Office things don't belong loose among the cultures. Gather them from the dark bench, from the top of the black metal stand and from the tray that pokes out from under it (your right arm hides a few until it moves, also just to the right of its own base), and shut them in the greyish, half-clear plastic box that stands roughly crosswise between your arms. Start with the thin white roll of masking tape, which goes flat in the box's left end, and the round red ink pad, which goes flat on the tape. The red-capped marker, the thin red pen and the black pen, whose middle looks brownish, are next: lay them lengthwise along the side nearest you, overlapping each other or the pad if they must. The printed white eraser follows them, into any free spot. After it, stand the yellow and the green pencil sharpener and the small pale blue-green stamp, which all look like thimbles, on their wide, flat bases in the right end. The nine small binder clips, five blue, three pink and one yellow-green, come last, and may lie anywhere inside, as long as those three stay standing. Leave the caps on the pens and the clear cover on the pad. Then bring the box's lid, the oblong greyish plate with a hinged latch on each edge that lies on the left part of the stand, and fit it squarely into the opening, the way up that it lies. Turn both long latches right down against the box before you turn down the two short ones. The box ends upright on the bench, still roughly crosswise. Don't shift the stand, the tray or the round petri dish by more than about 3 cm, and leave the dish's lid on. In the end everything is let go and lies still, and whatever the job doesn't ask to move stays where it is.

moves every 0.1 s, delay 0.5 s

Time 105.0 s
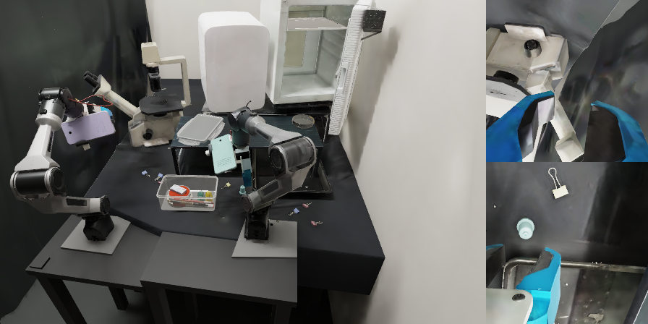C535 R505681472503596527480475595043 L368638509494567574406520474034

R494510501
R494506502
R494503500500501502465
R494502499500501502465
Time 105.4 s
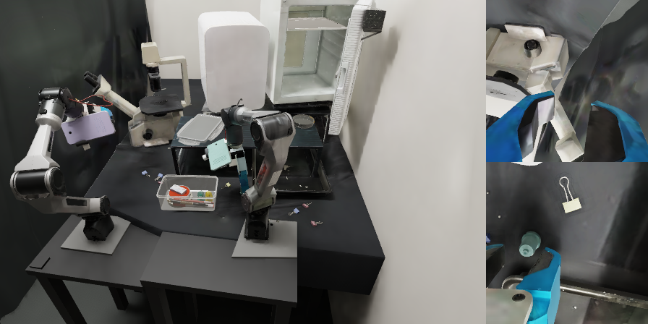C535 R503689472509599505478497598043 L368638509494567574406520474034

R494502499500501502479
R494501499500501502491
R495501499500501502491
R496501499500501502491
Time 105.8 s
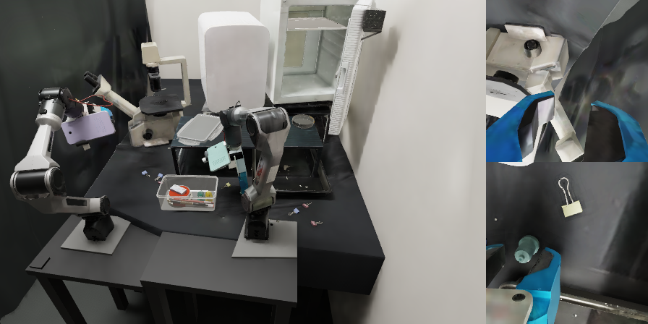C535 R503692472511599501478501598036 L368638509494567574406520474034

R496501499
R497501499
R497501498
R497501499
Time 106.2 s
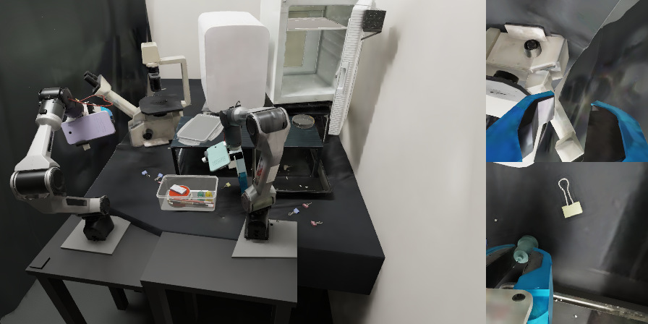C535 R503692472510599501479501598018 L368638509494567574406520474034

R497501499
R497501499
R498501499
R498501499
R498501499
R498501499
R498501499
R498501499
R498489499505500502490
R499478499509501504490
R499471502513499505490
R500468505515496505490
R489465513515480503490
R477461521516466500490
R466457522516455498490
R460454521518450497490
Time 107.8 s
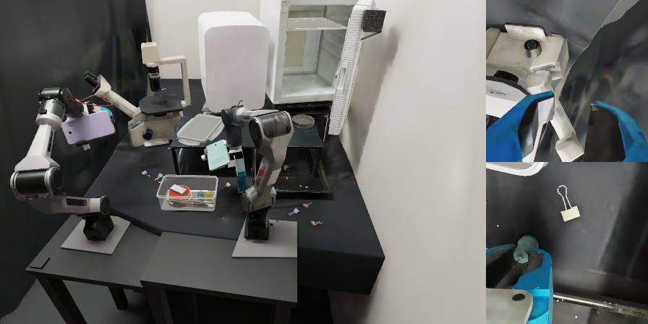C535 R501690472506600505480496598018 L368638509494567574406520474034

R457459511517448495490
R455463502516446494490
R454473490513446492490
R454481483512447491490
